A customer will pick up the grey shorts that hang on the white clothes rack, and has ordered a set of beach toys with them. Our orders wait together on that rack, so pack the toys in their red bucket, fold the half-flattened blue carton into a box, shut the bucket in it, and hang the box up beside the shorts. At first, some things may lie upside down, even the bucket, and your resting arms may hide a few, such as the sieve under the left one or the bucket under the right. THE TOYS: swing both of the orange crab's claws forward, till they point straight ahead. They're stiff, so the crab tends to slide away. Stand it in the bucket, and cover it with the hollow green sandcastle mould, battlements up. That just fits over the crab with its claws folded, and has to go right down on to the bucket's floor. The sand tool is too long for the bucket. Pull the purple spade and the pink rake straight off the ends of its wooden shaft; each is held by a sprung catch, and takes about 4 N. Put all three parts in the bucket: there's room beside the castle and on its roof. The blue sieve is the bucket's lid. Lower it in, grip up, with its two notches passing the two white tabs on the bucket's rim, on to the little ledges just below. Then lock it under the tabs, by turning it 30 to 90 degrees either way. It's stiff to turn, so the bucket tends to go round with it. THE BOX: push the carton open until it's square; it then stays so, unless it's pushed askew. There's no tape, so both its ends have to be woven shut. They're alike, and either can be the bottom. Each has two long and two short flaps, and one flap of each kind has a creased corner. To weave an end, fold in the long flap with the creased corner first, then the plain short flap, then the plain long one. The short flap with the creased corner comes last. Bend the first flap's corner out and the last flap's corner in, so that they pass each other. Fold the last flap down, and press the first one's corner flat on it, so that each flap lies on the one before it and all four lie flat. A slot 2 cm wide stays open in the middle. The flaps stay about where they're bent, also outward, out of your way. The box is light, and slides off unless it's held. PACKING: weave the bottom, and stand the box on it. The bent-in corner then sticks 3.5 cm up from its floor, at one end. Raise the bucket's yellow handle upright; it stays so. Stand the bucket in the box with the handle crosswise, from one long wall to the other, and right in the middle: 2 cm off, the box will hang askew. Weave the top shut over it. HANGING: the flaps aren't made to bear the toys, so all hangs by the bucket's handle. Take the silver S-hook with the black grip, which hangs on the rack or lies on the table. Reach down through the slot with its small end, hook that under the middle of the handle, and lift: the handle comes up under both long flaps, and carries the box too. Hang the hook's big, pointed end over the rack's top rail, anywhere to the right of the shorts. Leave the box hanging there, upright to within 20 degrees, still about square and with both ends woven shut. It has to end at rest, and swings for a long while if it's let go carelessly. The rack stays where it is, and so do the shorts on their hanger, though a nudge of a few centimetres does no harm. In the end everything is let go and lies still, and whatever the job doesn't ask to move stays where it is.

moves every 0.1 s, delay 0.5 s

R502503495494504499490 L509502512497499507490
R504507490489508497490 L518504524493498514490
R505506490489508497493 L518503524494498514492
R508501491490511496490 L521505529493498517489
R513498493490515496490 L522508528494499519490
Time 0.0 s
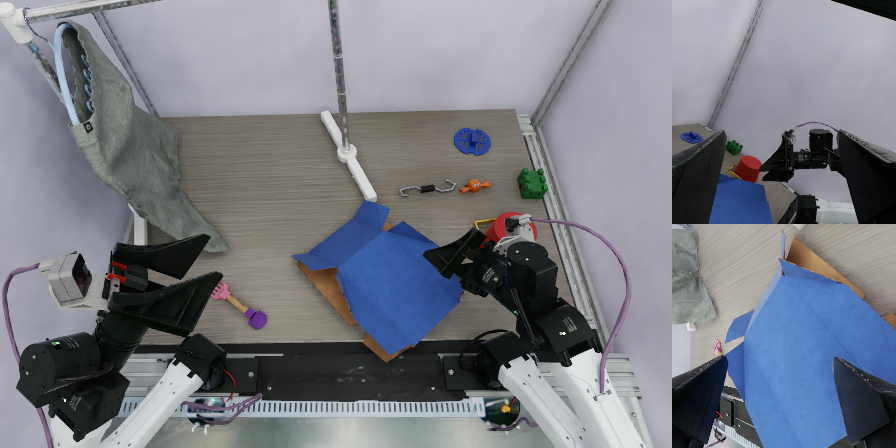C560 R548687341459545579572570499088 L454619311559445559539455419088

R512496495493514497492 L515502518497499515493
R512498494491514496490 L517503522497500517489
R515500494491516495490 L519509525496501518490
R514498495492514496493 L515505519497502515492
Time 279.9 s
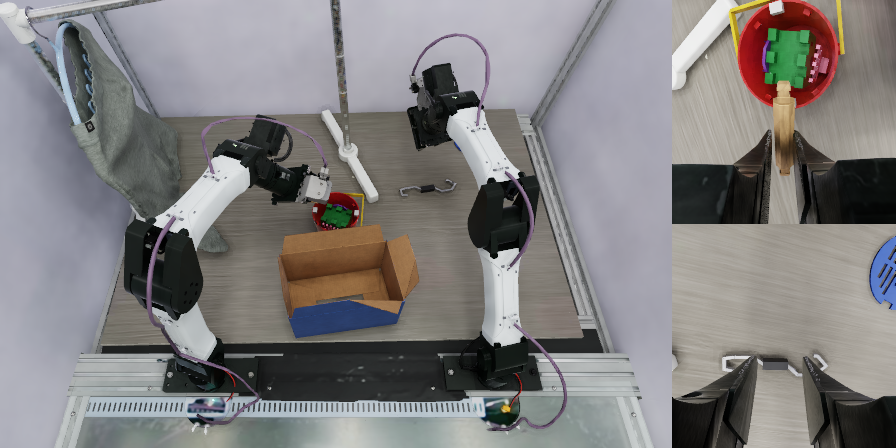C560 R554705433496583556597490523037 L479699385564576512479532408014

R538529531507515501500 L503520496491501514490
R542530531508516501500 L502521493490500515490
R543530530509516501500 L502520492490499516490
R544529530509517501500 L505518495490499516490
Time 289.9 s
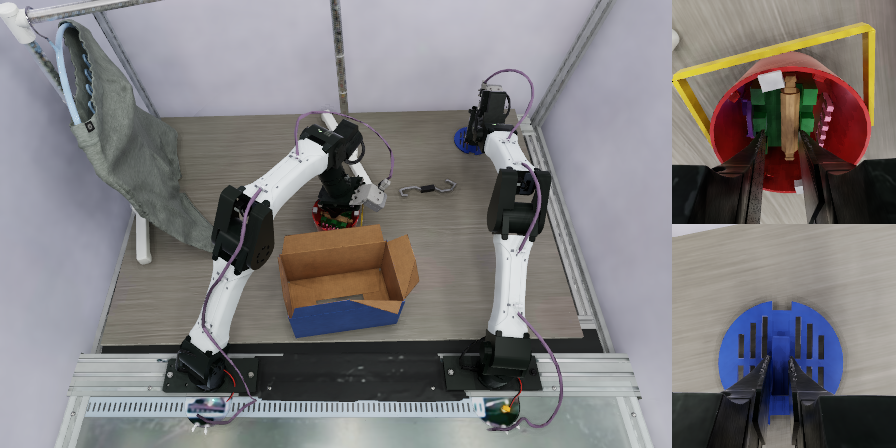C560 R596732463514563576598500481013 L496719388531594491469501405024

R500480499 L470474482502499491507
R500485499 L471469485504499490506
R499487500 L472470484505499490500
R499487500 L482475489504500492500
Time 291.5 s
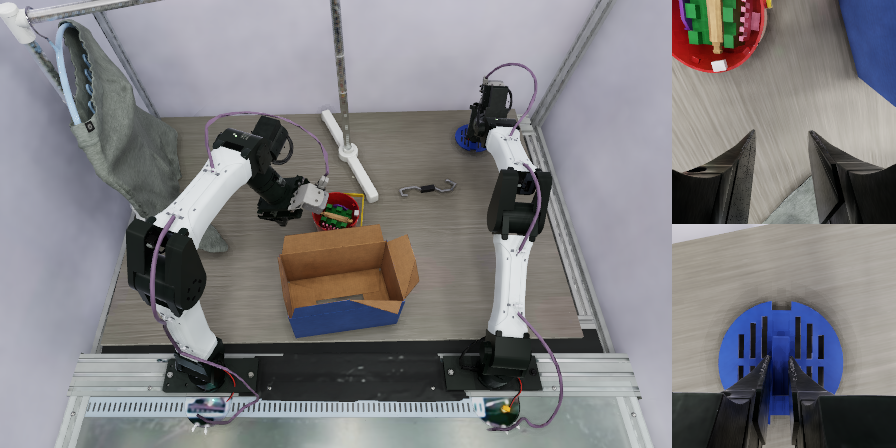C560 R596729463514565575598500481013 L468700373544590497477508403039

R499493498 L499491497501500496500
R499492499 L500492497501500496500
R499493498 L500492497501500496500
R499492498 L500492497501500496500
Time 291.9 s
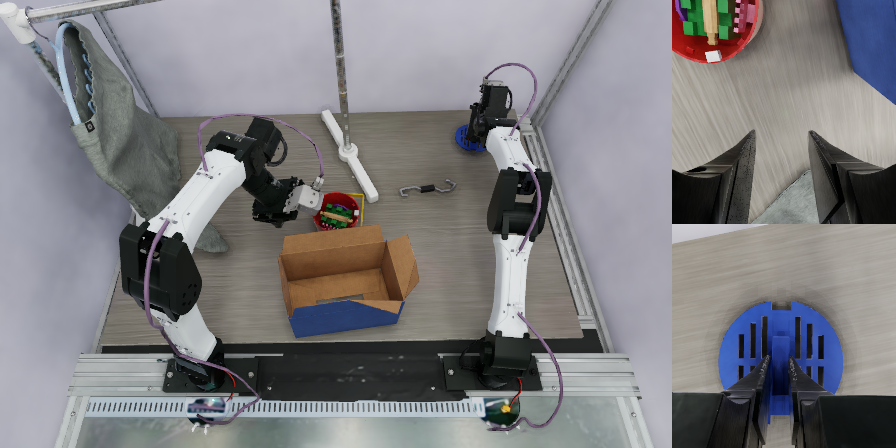C560 R596729463514565575598500481013 L466699371544590498478509403039

R499493499 L500491497501500496500
R500492499 L500491497501500496500
R499492499 L500492498501500497500
R499493498 L500493498
R500493498 L499494498
R499493498 L499494498
R499493498 L499494498
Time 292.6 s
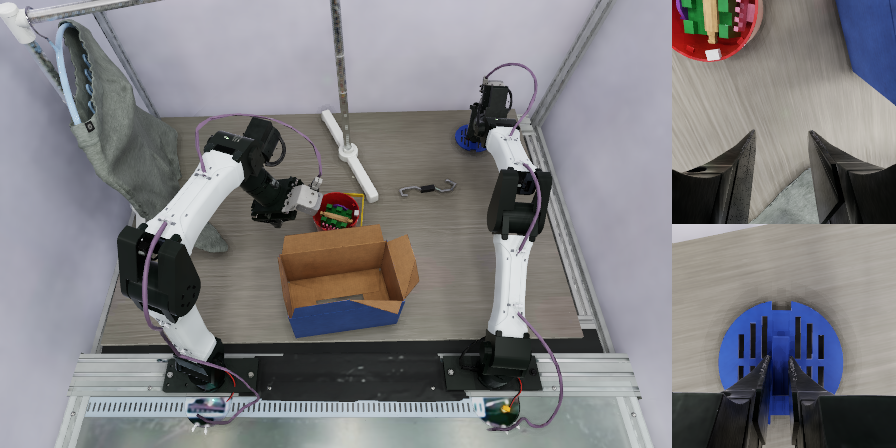C560 R596729463514565575598500481013 L466698371545589499479509403039

R499493498 L499494498
R500493498 L500494498
R499493498 L500494498
R499493498 L500496498
R499493498 L500497498
R500493499 L500498498
R500493499 L500498498
R500493499 L500498498
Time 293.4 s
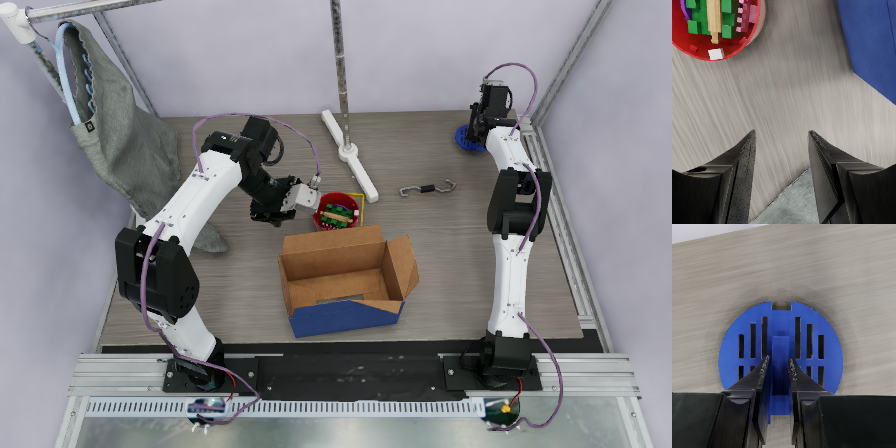C560 R596729463514565575598500481013 L465697371546589500479510403039

R499492500 L500498498
R500492500 L500498498
R500492500 L500498498
R500492500 L500498499
R500492500 L499499499
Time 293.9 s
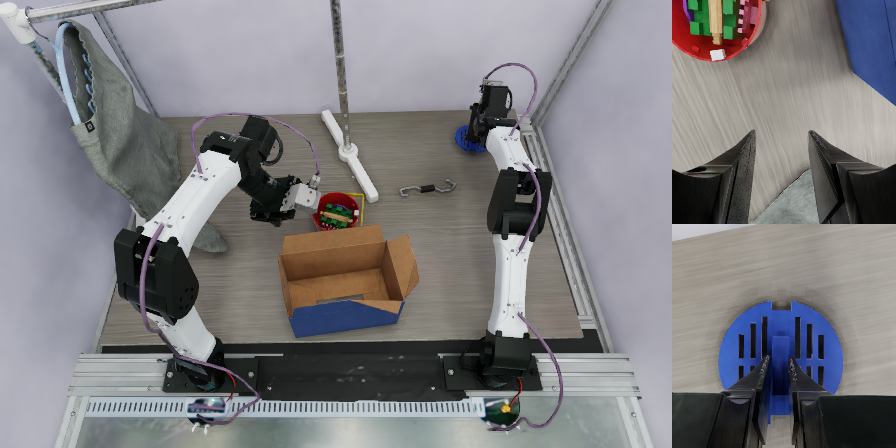C560 R596729462514565574598500481013 L466697371546589500479511403039

R499492500
R500492500
R500492500
R500492500
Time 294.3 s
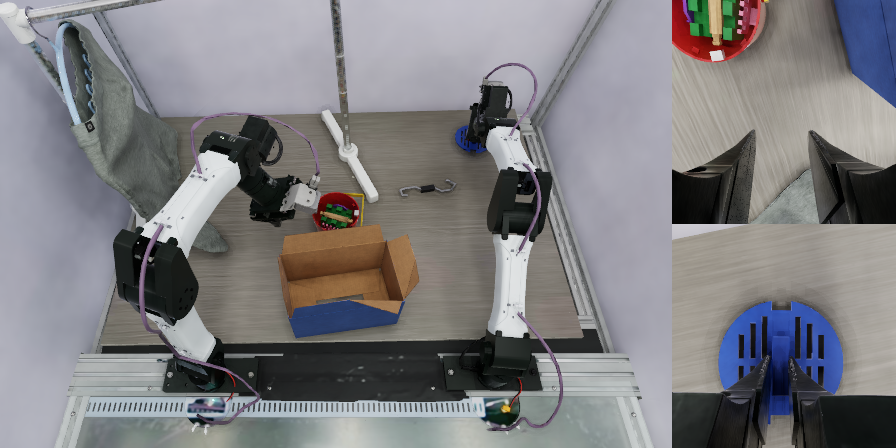C560 R596729462514565574598500481013 L466697371547588500479511403039

R500492500
R497479497
R495466494
R480462492501494500490
R466457491502487499490
R463455494503485499490
R454460492502481498490
R448469489501478498490
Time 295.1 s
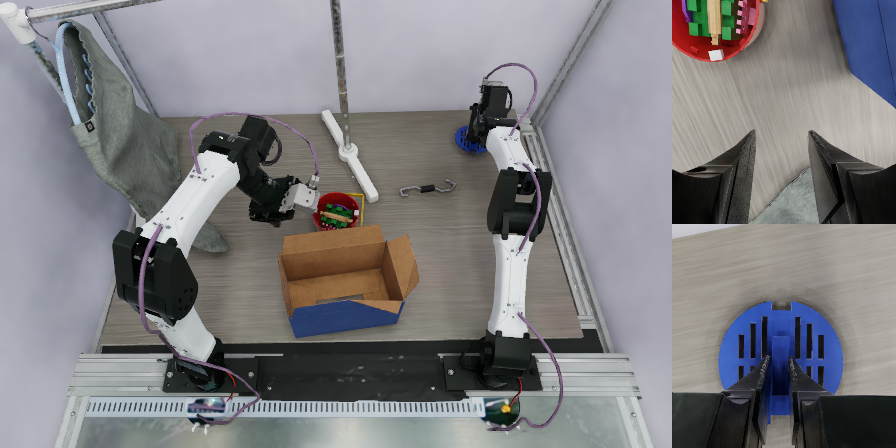C560 R596730462514566574598500481013 L465697370547588499479511403039

R452480487499479498490
R451481483498478497490
R452478483499477497490
R456477482500479498490
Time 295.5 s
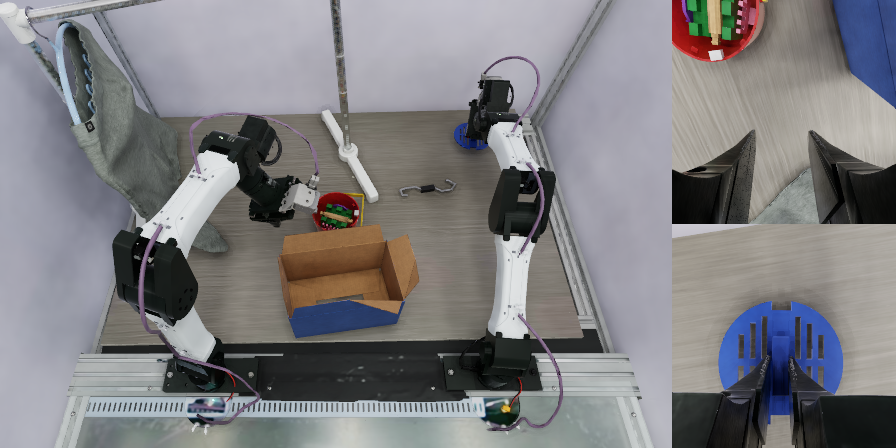C560 R592722460510566574599499488013 L465697370547588499479511403039

R453475480500478498490
R451475478500478498490
R453477479500479498490
R451479475500478498490
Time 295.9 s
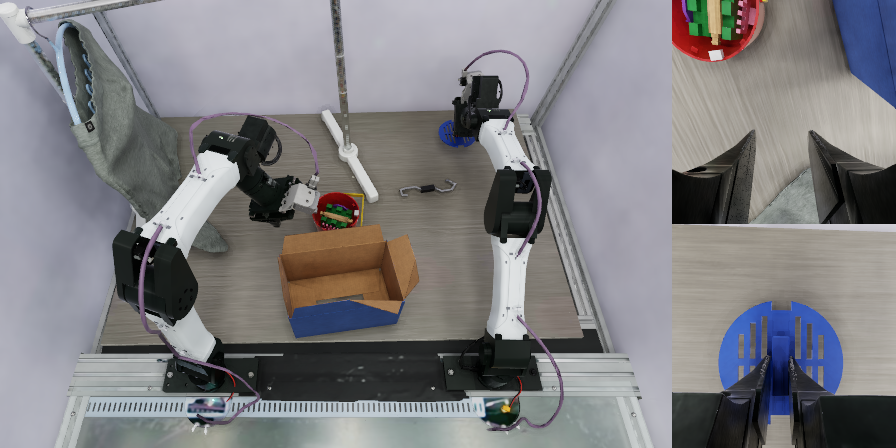C560 R579719458497567574600498506013 L465697370547588499479511403039

R450481473500477498490
R453483472499478498490
R452482471500478499490
R451483470500478499490
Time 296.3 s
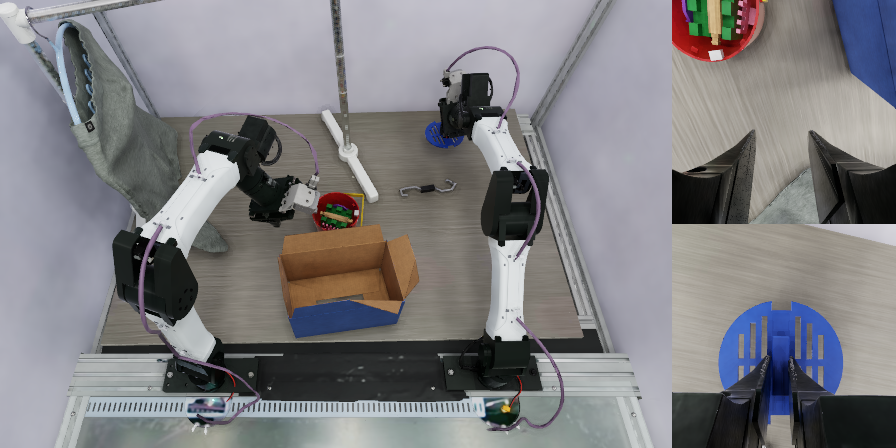C560 R568715454484568572597497525013 L465697370547588499479511403039

R453484468499478499490
R452484466499478499490
R452485464499477499490
R453487462499478499490
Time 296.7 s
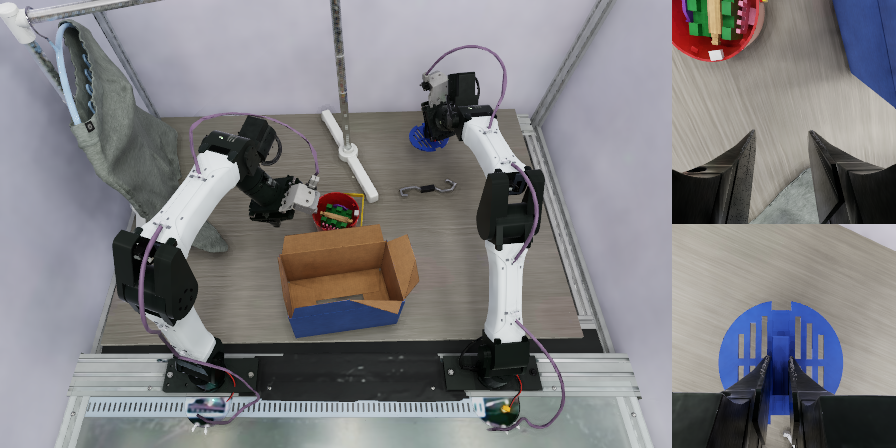C560 R556712449472569567590495542013 L465697370547588499479511403039

R454487460498478499490
R454488459498478499490
R455489458498478499490
R456491455498477499490
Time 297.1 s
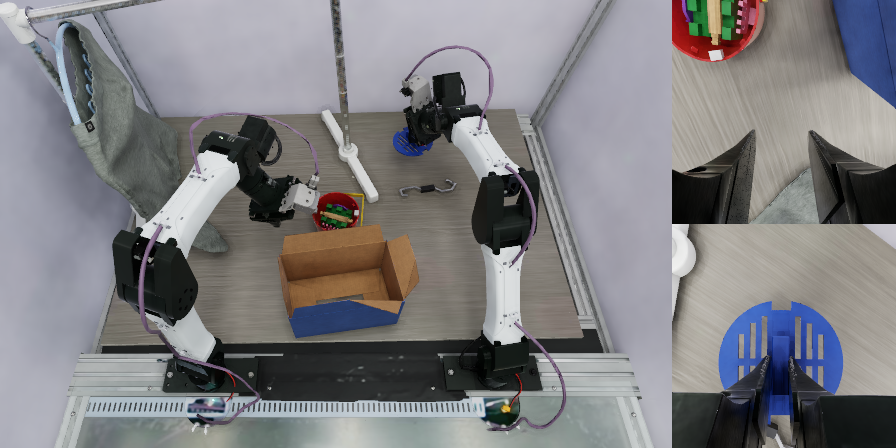C560 R544710442461570560581495558013 L465697370547588499479511403039

R458492453497477499490
R459492452497477500490
R470492462498483500490
R471493461497483500490
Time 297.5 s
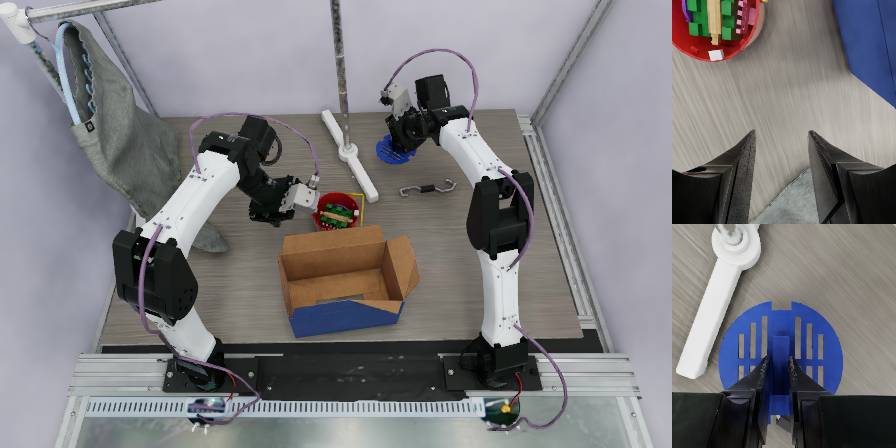C560 R531708434452571551569494572013 L465697370547588499479511403039

R471493458497483500490
R467494453497480500490
R472493458497483501490
R471492456497483501490
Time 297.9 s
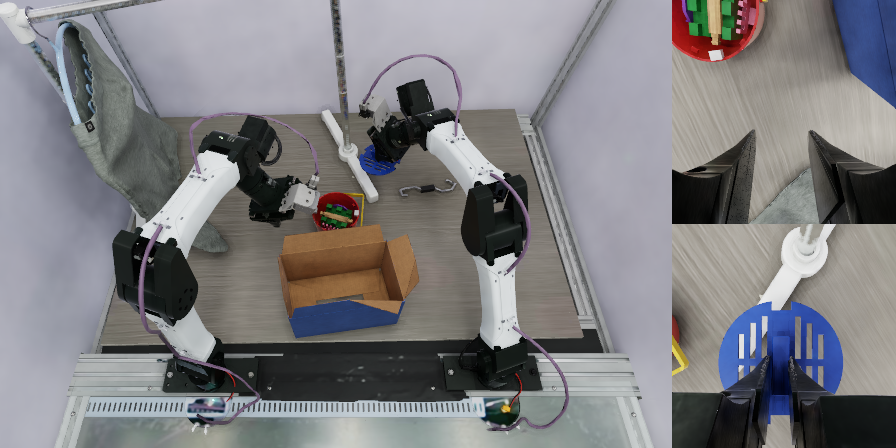C560 R520707424444573540553494584013 L465697370547588499479511403039

R472492455497482501490
R471494449496480501490
R476494456496483501490
R476494454496483501490
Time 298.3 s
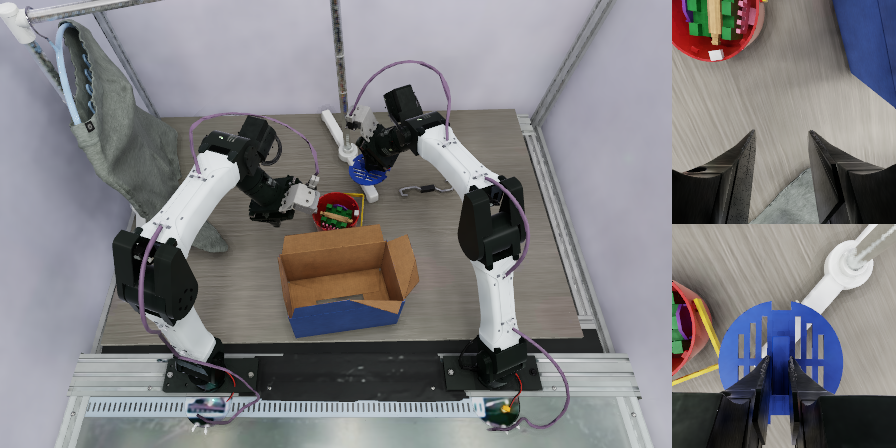C560 R513707416441574531541495591013 L465697370547588499479511403039

R480494456496485501490
R482495456496485501490
R483494458496486501490
R484494462497487501490
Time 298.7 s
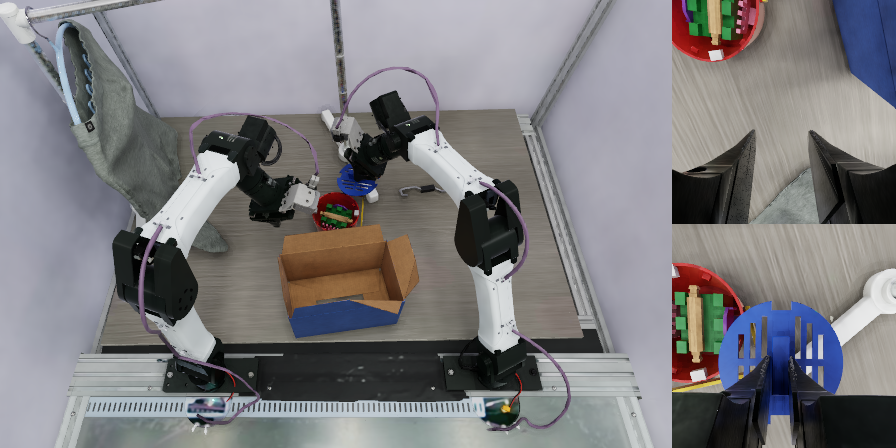C560 R505707407437575522528496596013 L465697370547588499479511403039

R489494468497489501490
R491498474497493501490
R492501479497495502490
R492503482497497502490
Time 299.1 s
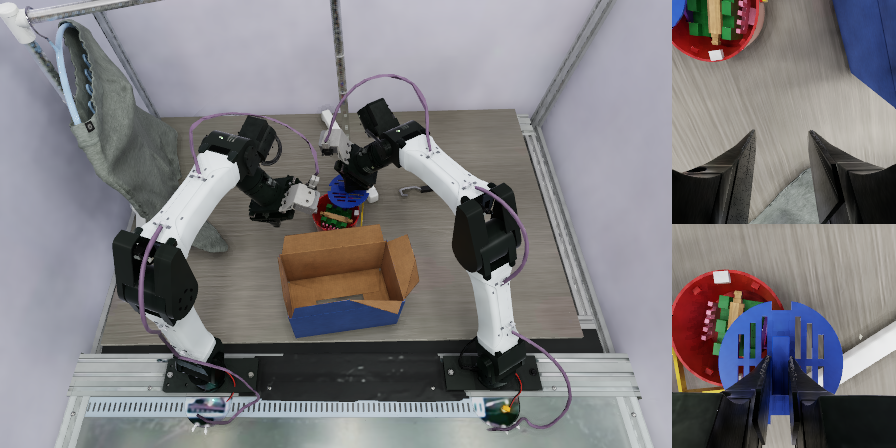C560 R500707399435575513516497599013 L465697370547588499479511403039

R491502484497498502490
R489499485499497503490
R488499484499496503490
R490500484498496503490
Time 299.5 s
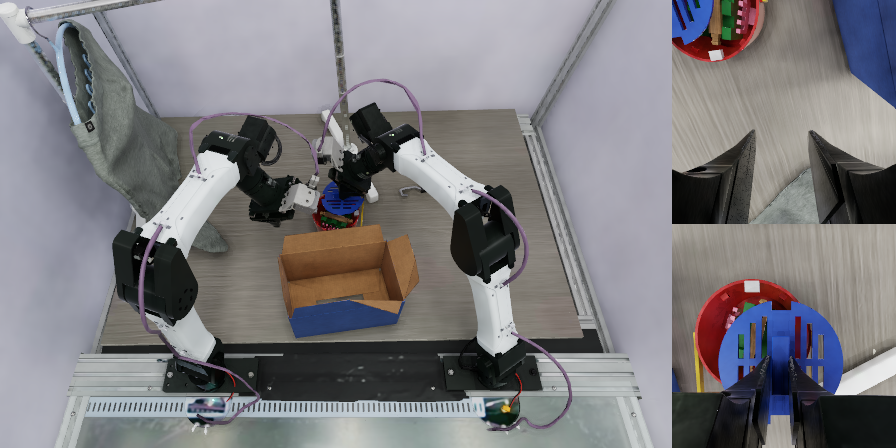C560 R497707394435576508510498600013 L465697370547588499479511403039

R492496485498496503490
R493494487498497503490
R494495487498497503490
R494495487498497502490
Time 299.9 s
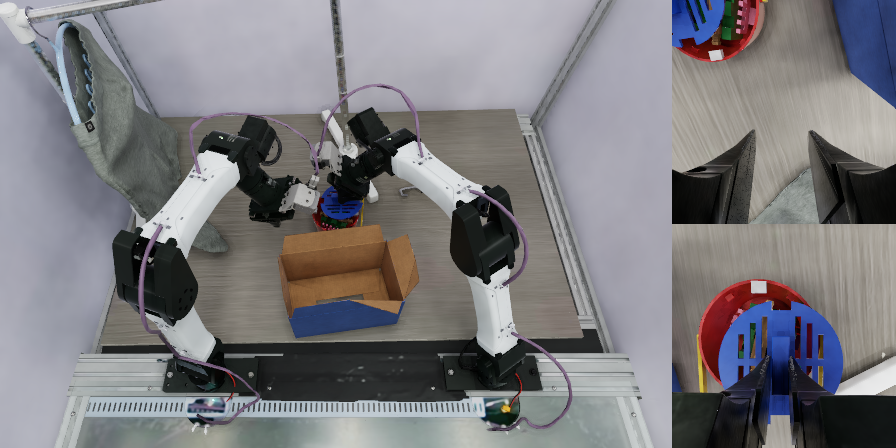C560 R496709393435576507509498600013 L465697370547588499479511403039

R494495487498497502490
R494495487498497502490
R494495487498497502490
R494495487498497502490
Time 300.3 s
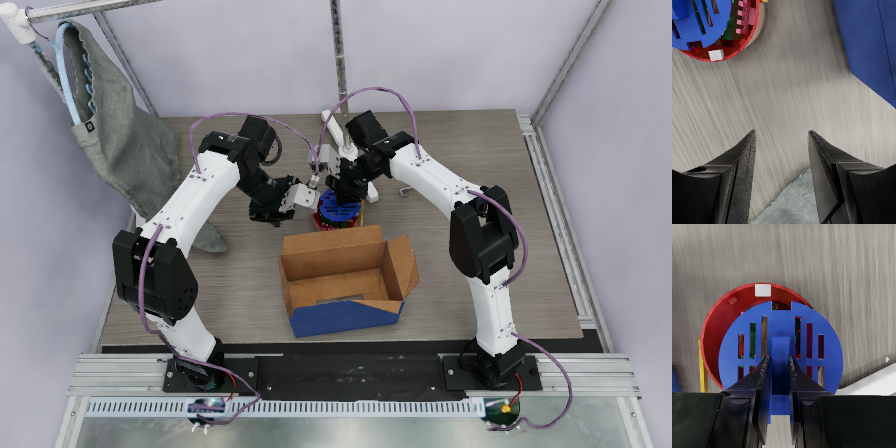C560 R495710392435576506508498600013 L465697370547588499479511403039

R494495487498497502490
R494495487498497502490
R495495487498497502490
R497495490498498502490
R500496494
R501498497
R502500497
R502500498
R502500498
R502500498
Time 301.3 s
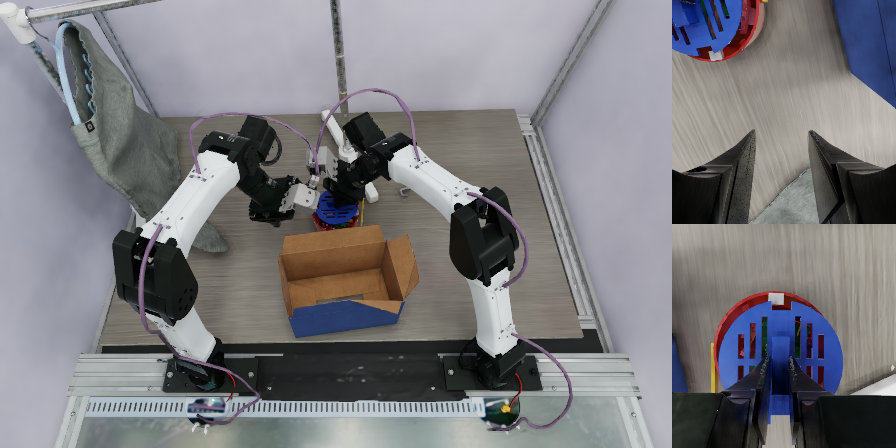C560 R493709389434575504505499600013 L465697370547588499479511403039

R502500498
R502500498
R502499498
R502499498
R502499499
R502499499
R502500499
R500506501499503500490
R499510503499505499490
R499512505499506499490
R497508505501503500490
R497507505502501501490
R499507503
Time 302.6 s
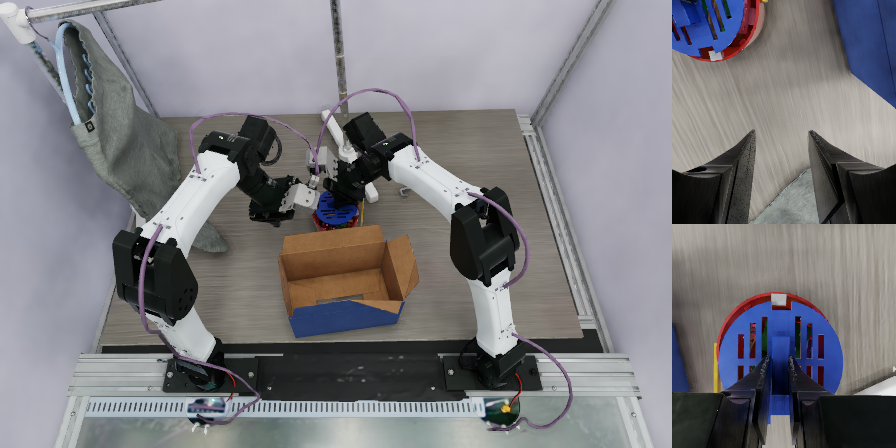C560 R493709389433574504505500600013 L465697370547588499479511403039

R500506501
R502506499
R502506499
R502506498
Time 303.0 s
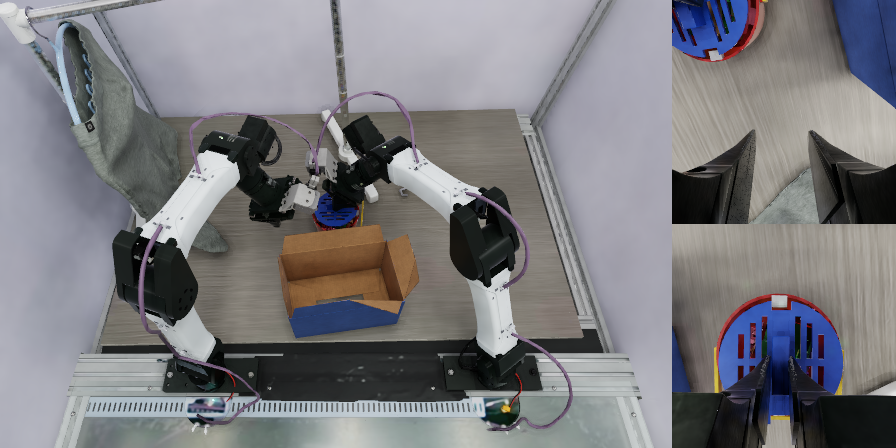C560 R493711389433574504507501600013 L465697370547588499479511403039

R502506497
R502507497
R502507496499501497490
R501507496499501497490
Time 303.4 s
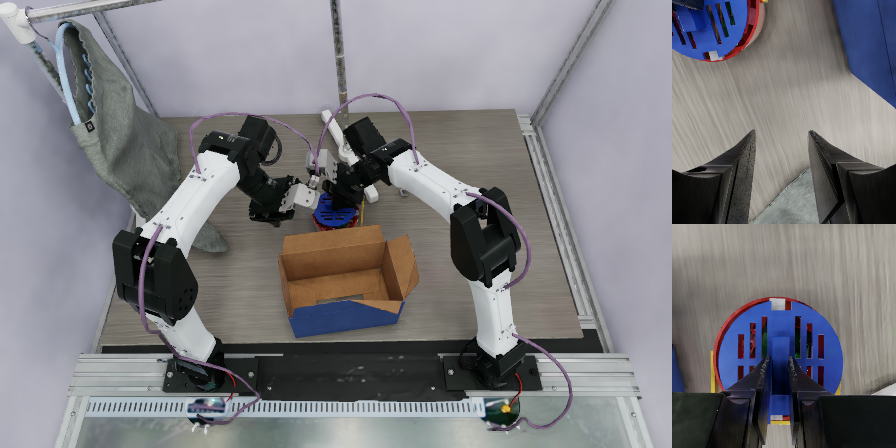C560 R492711389432573505507499600013 L465697370547588499479511403039

R501508496499501497490
R500508498499501497490
R500507501499502498490
R501508501499502497490
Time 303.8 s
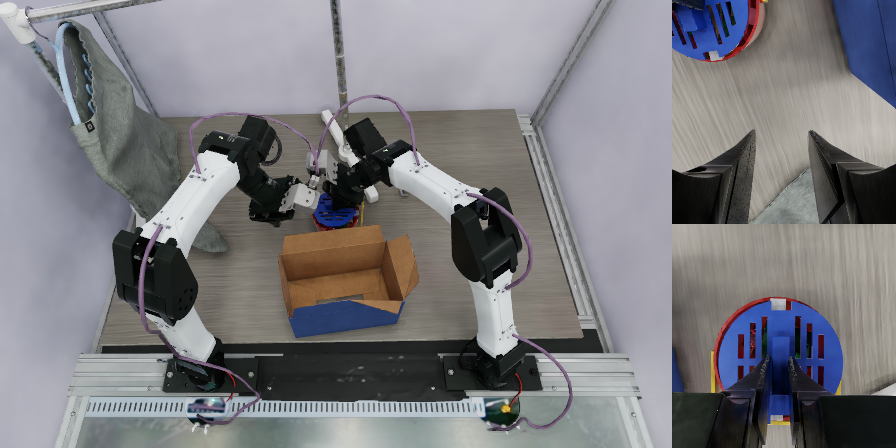C560 R492711389431572506507499600013 L465697370547588499479511403039

R501509501498501497490
R501509501499501497490
R502509501499501497490
R502509501499501497490
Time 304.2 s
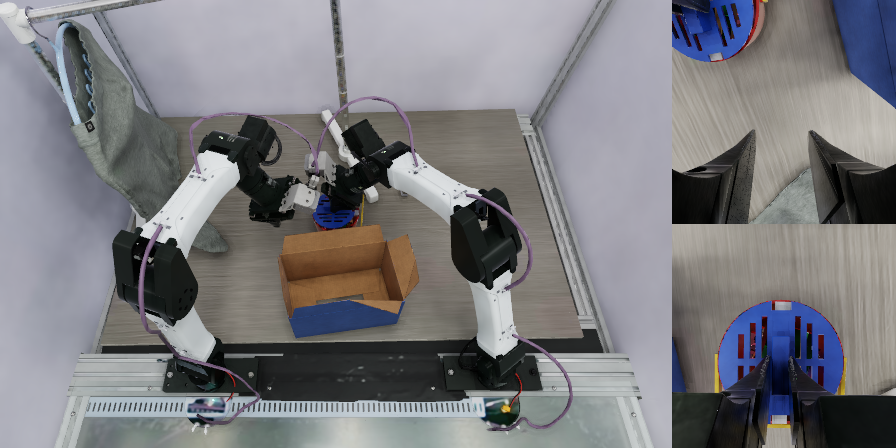C560 R491711388431572505506499600013 L465697370547588499479511403039

R502509501499501497490
R502509501499501497490
R502509501499501497490
R501509501499501497490
R502508501499501497490
R502508501499501497490
R502508501499501497490
R501508501499501497490
R501508501499501497490
R502508501499501497490
R502508501499501497490
R502508501498501498490
R502508501498501498490
R502508501499501498490
R502508501499501498490
R502508501498501498490
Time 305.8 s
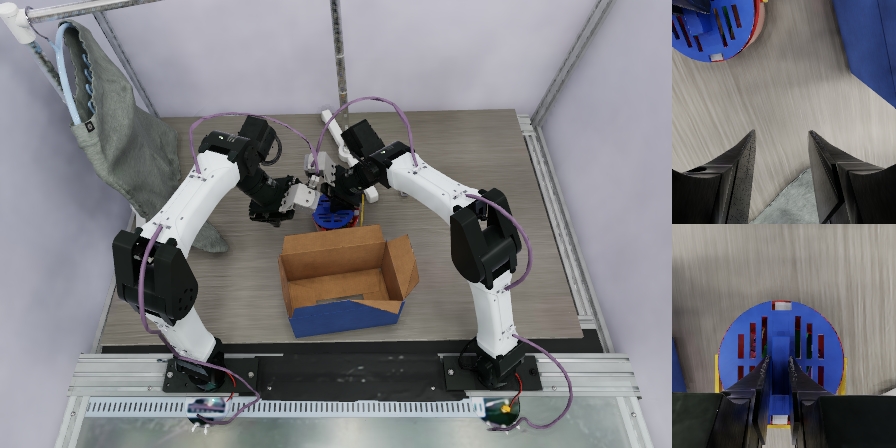C560 R491711388431573505506499600013 L465696370547588499479511403039

R502508501498501498490
R502508501498501498490
R502508501498501498490
R502508501498501498490
R502508501499501498490
R502508501
R502508501
R502508501
R504504500499500498490
R506500499
R507501499
R509503499
R508504501
R506506502500501499490
R504506500
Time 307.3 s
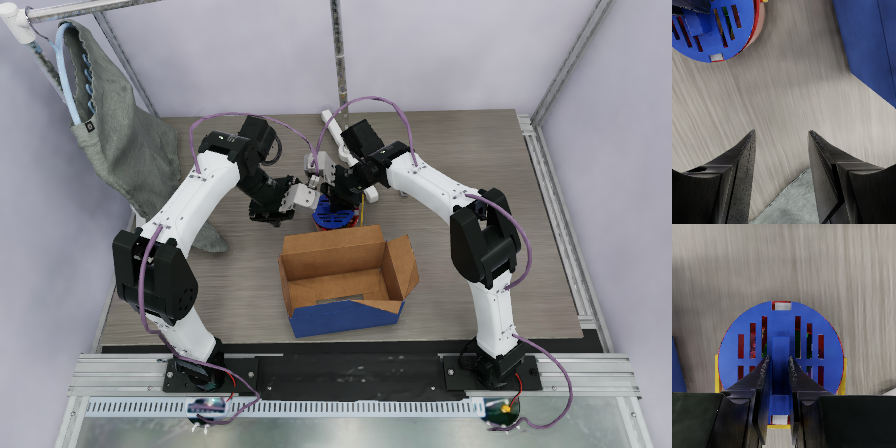C560 R491711388432573505506499600013 L465696370547588499479511403039

R504506500499501498490
R501505499499501500490
R499505499498501503490
R500504499498501506490
R501504500498501509490
R502504498498500510490
R505504497498500510490
R508505497499500507490
R507506496500500505490
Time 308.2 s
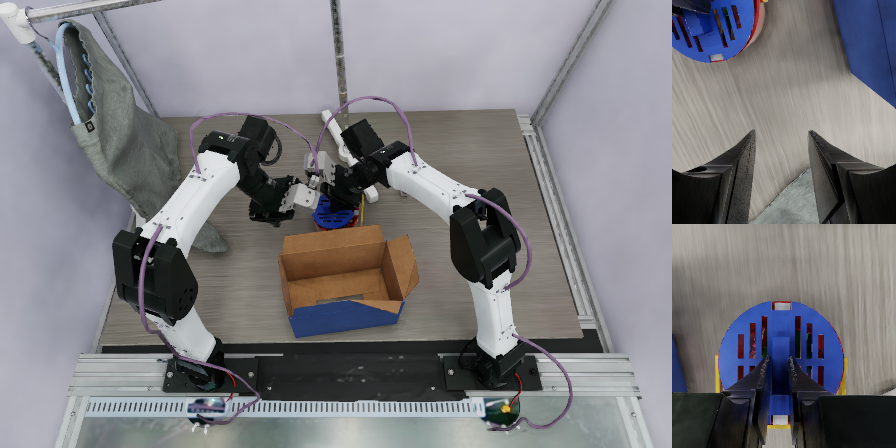C560 R491711388431572505507499600013 L465696370547588499479511403039

R508508496
R509511496500501499490
R510510496499501497490
R510510496498501497490
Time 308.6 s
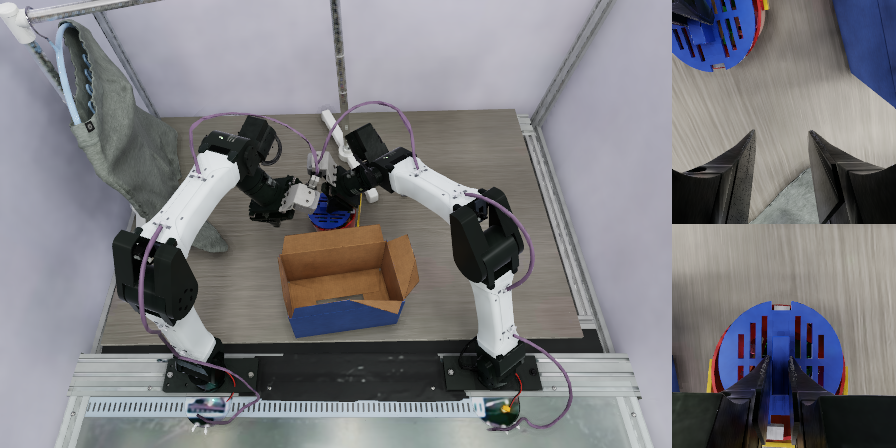C560 R489712388424565504506500600013 L465696370547588499479511403039

R509510495498501497490
R509510495498501497490
R509510495498501497490
R510510496498501497490
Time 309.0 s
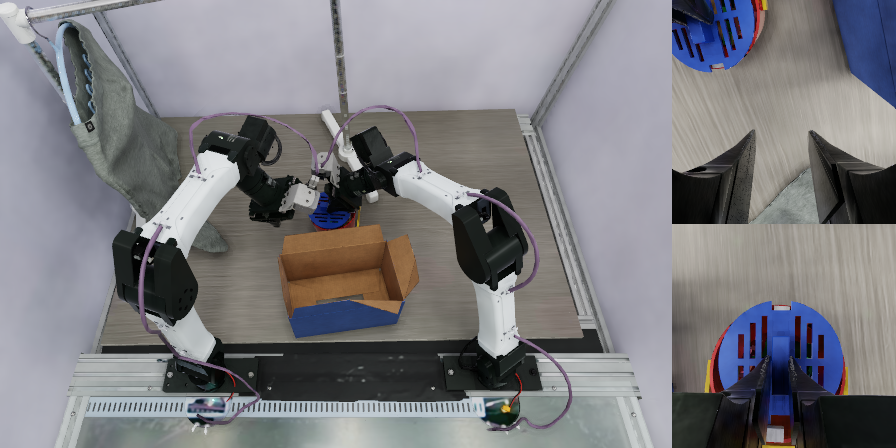C560 R489713389421562505505498600013 L465696370547588499479511403039

R510510496498501497490
R509510496498501497490
R509510495498501497490
R509510495498501497490
R509510495498501497490
R512507496497503494490
R513505497496505492490
R514502498496506490490
R515499499496507489490
R515497502499504487490
R513494502501500485490
R512495503501500486490
R511496502501500487490
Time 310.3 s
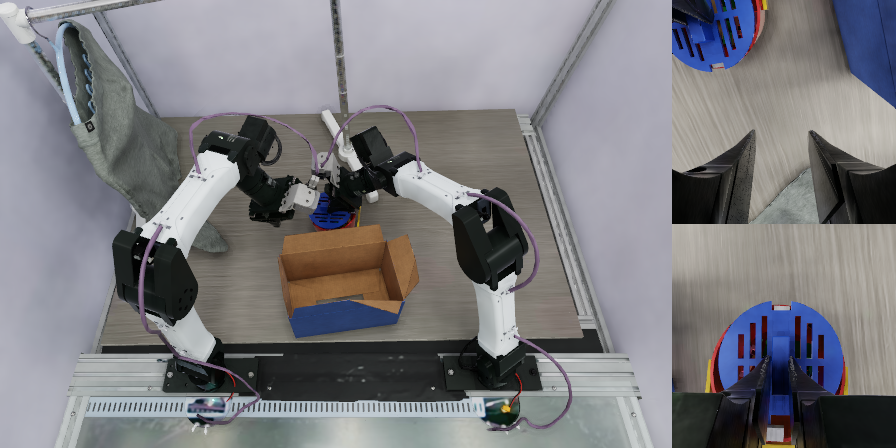C560 R490713389422563505506499600013 L465696370547588499479511403039

R509498501500500493490
R503497502501500499490
R500496502
R499496503502500502490
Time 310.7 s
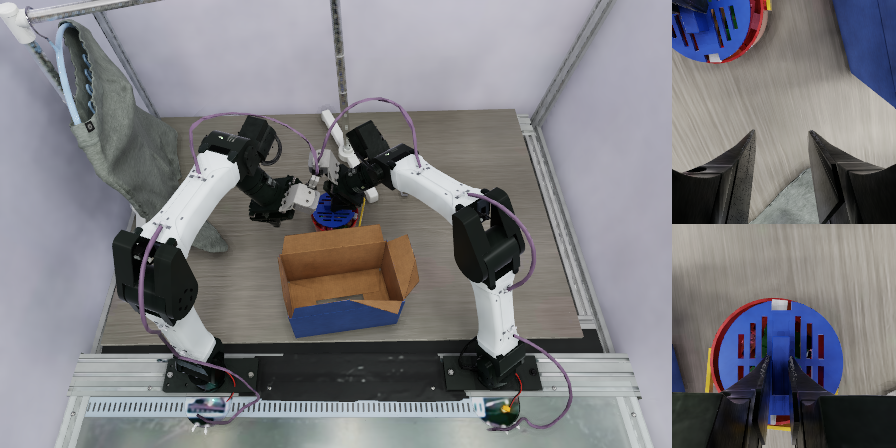C560 R492712389430571506509501600013 L465696370547588499479511403039

R498497502502500502490
R498497502
R498498501
R499498500
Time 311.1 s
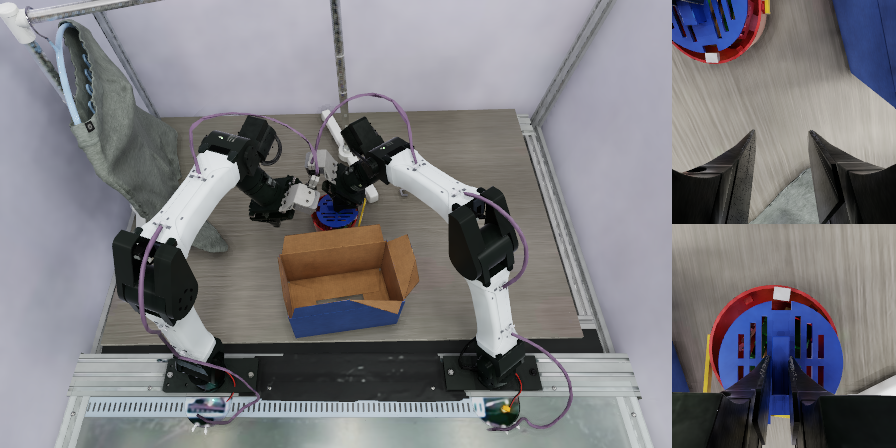C560 R494712389436576506510501599013 L465696370547588499479511403039

R499498499
R499498498
R499497497
R498494499502500503490
R497492500503500503490
R497492500503499504490
R498491500503499503490
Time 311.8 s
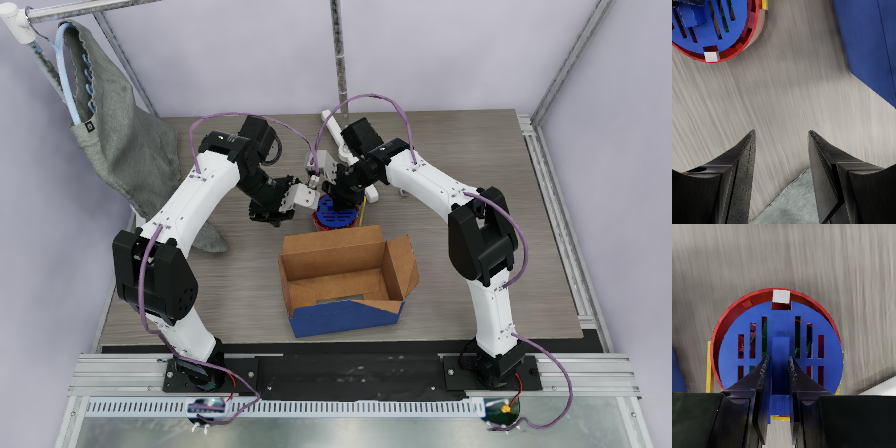C560 R494714389436577506510501599013 L465696370547588499479511403039

R498491501502499503490
R499491500502499503490
R499491500502499503490
R499490500502499503490
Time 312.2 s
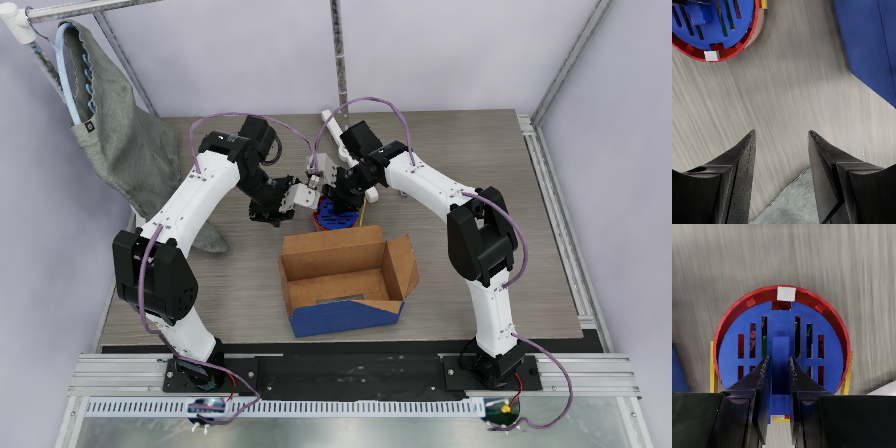C560 R494715388437577505511502599013 L465696370547588499479511403039

R499491500502499503490
R499491500502499503490
R499491500502499503490
R499491500502499503490
R499491500502499503490
R499491500502499503490
R499491500502499503490
R499491500502499503490
R498491500
R498492500
R498492499
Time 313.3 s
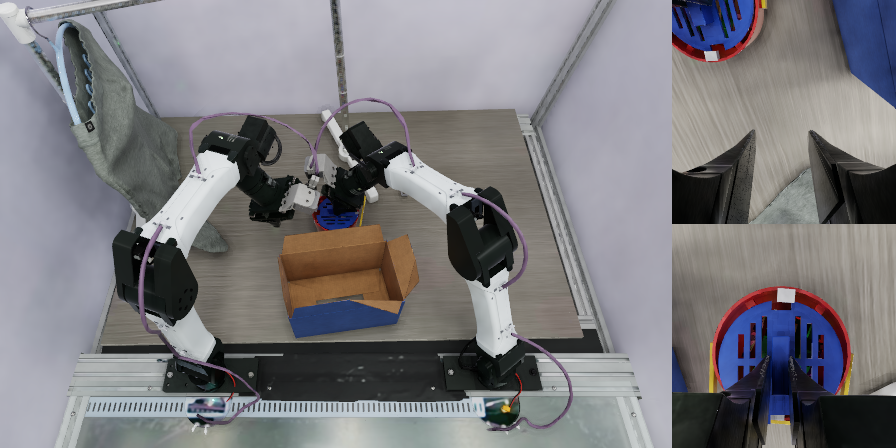C560 R493715388436577506510501599013 L465696370547588499479511403039

R498492500
R498491499
R498492499
R498492499
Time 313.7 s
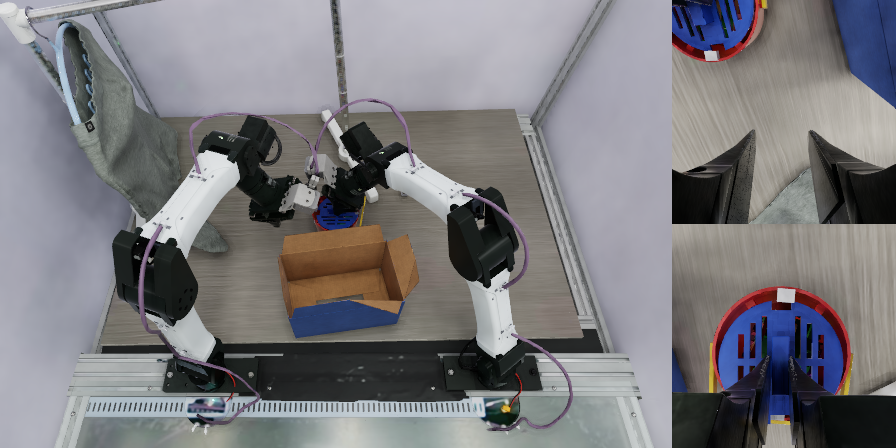C560 R493715388436577506510501599013 L465696370547588499479511403039

R498492499
R498492499
R498492499
R498492499
R498492499
R498493499
R498494500
R498495500
R499497501
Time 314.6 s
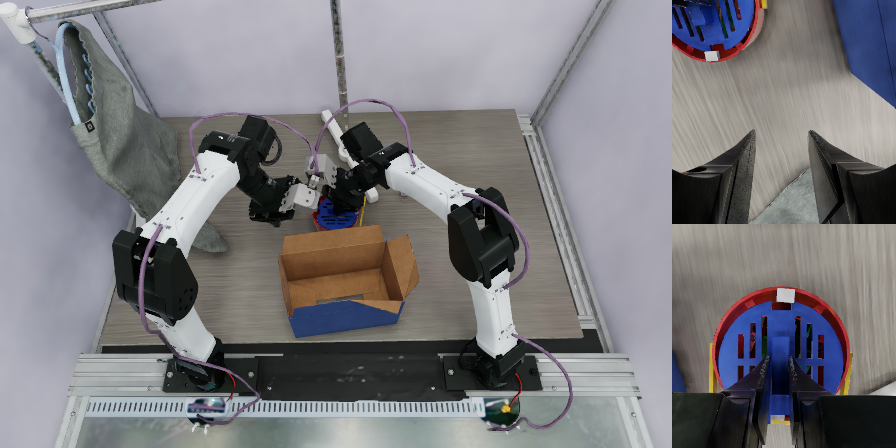C560 R493715388436577506510500599013 L465696370547588499479511403039

R499497501
R499499504500506500490
R499500506501511500490
R497500505500509500490
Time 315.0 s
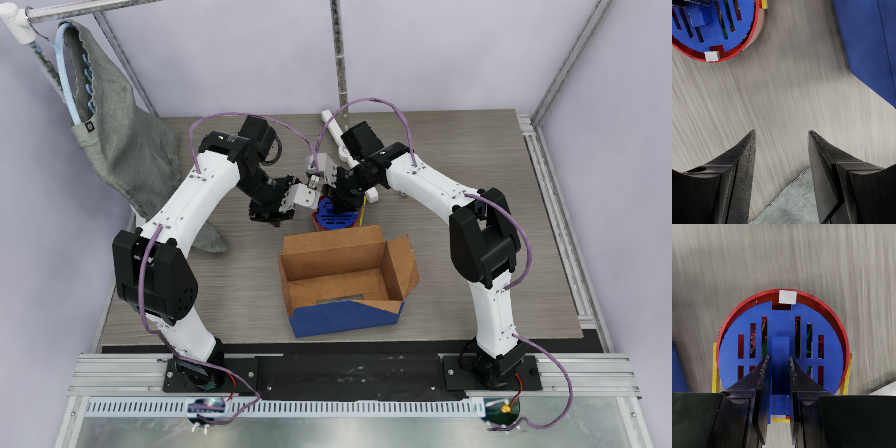C560 R493713388435576506510500600013 L465696370547588499479511403039

R497499506501506500490
R495498506501504499490
R495499506501503499490
R494499506502503499490
R493499507502503499490
R493498507504499502490
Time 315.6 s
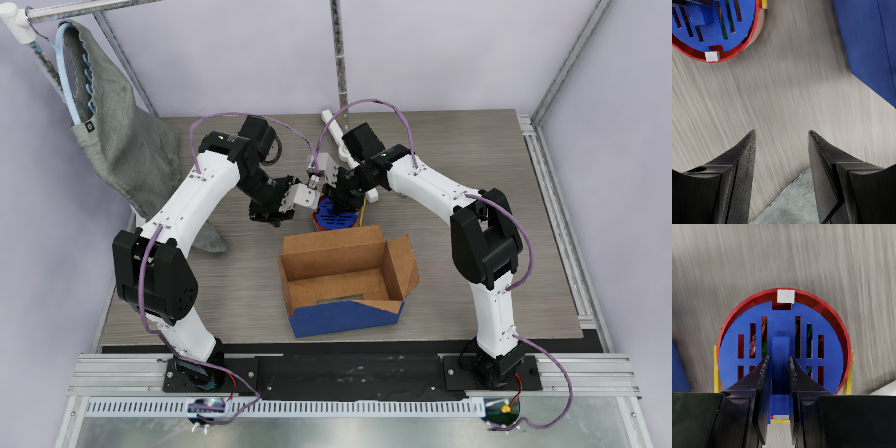C560 R493714388434575508514502599013 L465696370547588499479511403039

R492498507506496504490
R492499507505496506490
R493499506504497507490
R495499505502501506490
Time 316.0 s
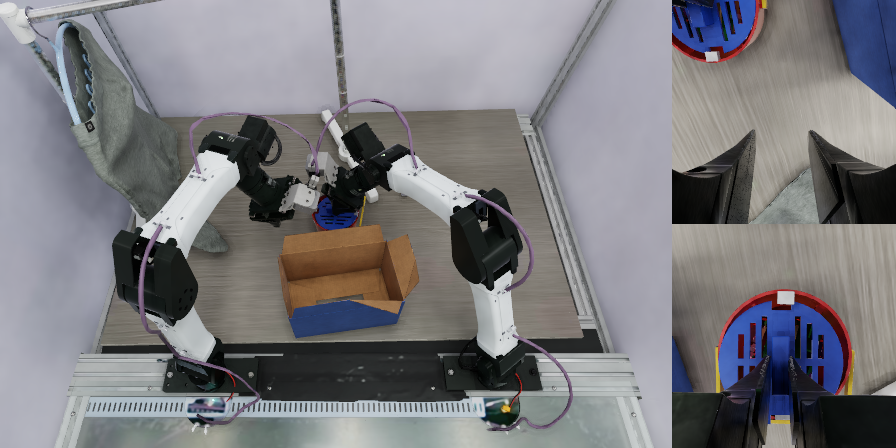C560 R493713388434575508515503599013 L465696370547588499479511403039

R496499503500505505490
R499500505500507504490
R501501507501509503490
R500500507501508503490
